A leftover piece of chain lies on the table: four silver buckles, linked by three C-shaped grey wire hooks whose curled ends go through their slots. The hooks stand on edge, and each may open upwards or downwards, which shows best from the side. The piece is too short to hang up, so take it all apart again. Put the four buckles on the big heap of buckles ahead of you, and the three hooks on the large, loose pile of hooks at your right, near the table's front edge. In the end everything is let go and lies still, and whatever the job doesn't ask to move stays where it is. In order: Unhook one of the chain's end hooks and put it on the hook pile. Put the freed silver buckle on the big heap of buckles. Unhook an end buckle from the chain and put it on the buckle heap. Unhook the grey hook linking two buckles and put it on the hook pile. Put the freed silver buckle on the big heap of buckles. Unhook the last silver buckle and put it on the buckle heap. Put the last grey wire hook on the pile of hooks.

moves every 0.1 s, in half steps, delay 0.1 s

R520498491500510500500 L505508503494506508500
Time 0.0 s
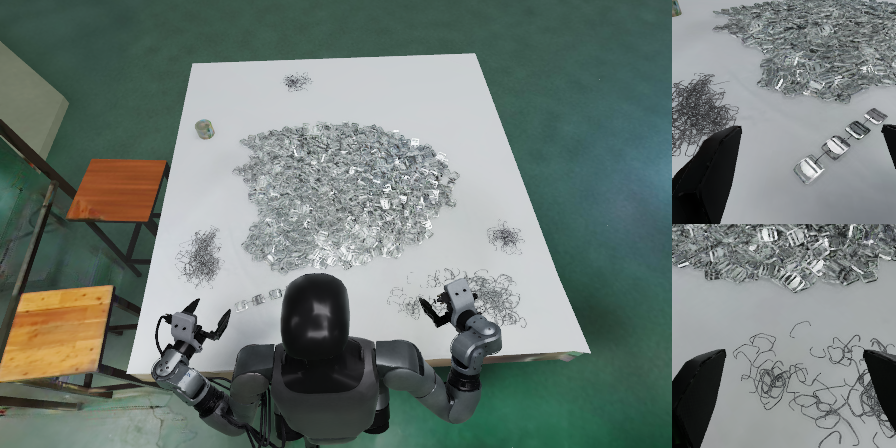C561 R559723324464557574591504541082e561721261 L423726318534526590594495466082e439734255

R541496480500520500500 L510514508487512513500
R583490460500540500500 L518528516474524529487
R612486445502554500500 L525538521464534539487e440450481
R633482436501562498500e490472449 L528548524457538545482e427438488
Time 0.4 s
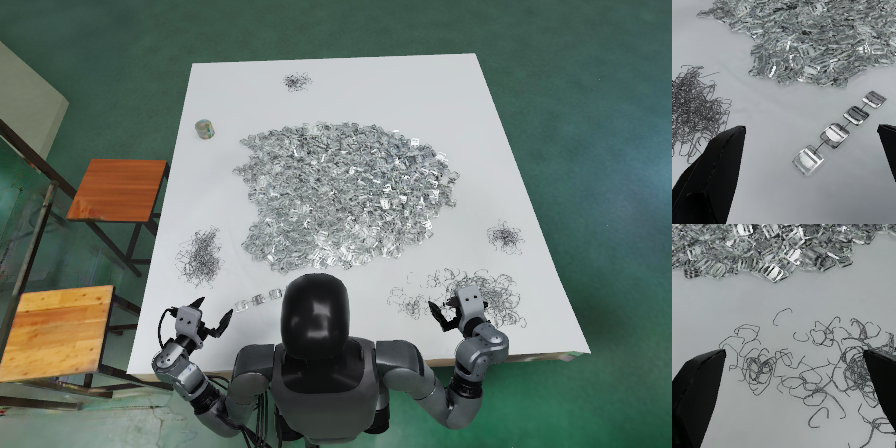C561 R570723318479558579597506522082e560719256 L425730320539543581590502456070e434730255

R638480433503566497500e493468454 L533550525457540545489
R634476433503564497500 L536548529461540542484
R633476436506564499500 L528552524457538545489
R605480449503550497500 L526552523455538545484
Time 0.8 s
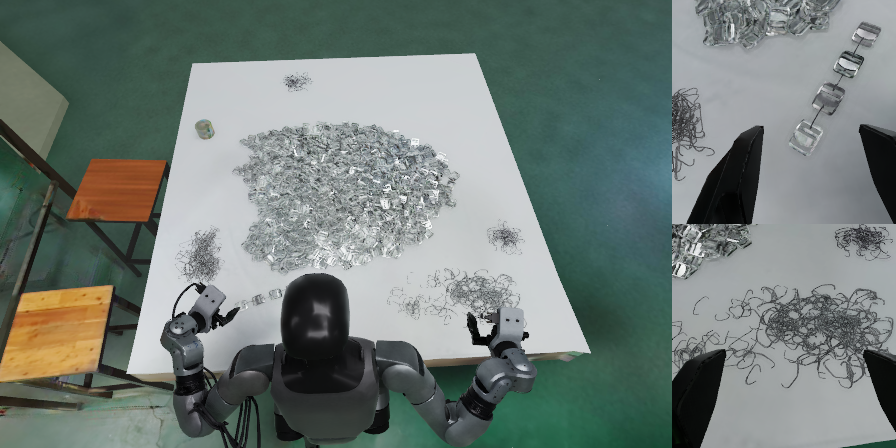C561 R593721307510558581599505484082e559715251 L431738325541572556573510432050e421719260

R581486458501538498500 L523554519455536545489
R544490475500520498500 L518552514457534543490
R522494487500510498500 L512552505459530543495
R507494494 L510550500458528541494
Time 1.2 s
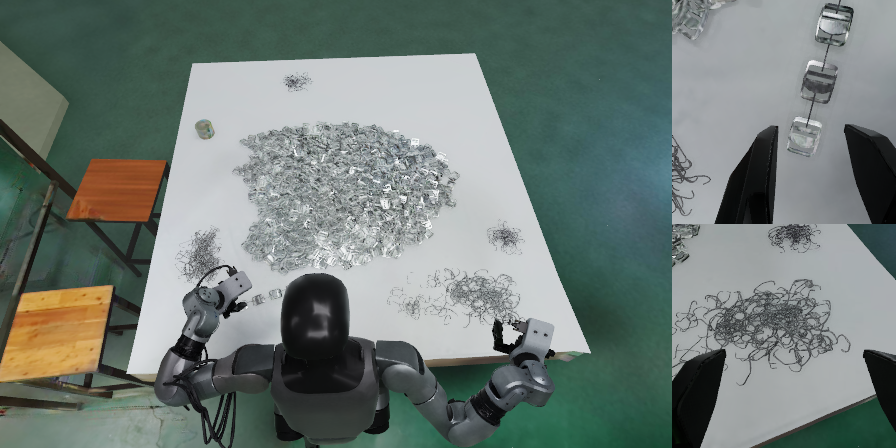C561 R602720302523558578595506468082e560713250 L435746329527592527551510415036e413708275

R503494497e500490490 L509550494458528539500e501446598
R503494497e500488490 L501546487462520531500
R500494500 L495546477467512524500
R500492502 L491532478478504513500
